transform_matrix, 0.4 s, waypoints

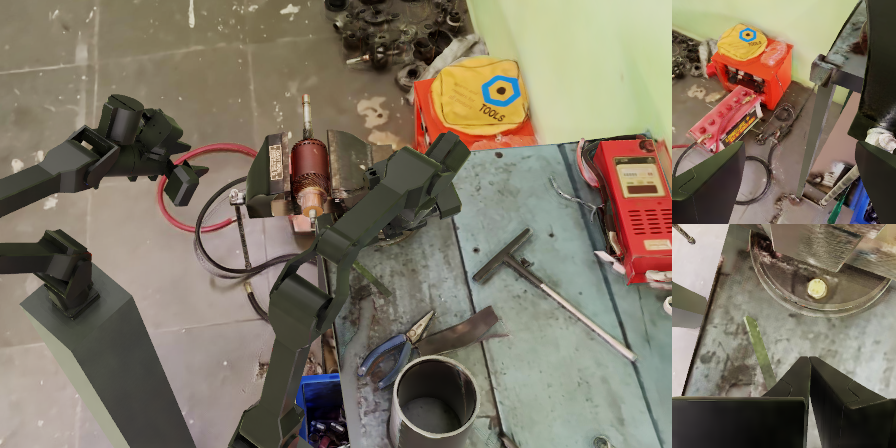R 405 -153 142, 16 32 -93, 90 -44 0, 0. L 292 205 134, 78 -20 -59, -24 -97 1, 58. Camera -248 -594 1325, 42 36 -83, 65 -76 -1
right matrix: 0.413 0.897 0.158 0.405 0.839 -0.442 0.318 -0.153 0.355 0.002 -0.935 0.142; gripper: 0.000
left matrix: 0.579 -0.241 0.779 0.292 -0.137 -0.971 -0.198 0.205 0.804 0.008 -0.595 0.134; gripper: 0.058

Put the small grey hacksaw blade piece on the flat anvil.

right matrix: 0.253 0.962 0.100 0.385 0.892 -0.272 0.361 -0.148 0.375 -0.002 -0.927 0.089; gripper: 0.020
left gripper: 0.057
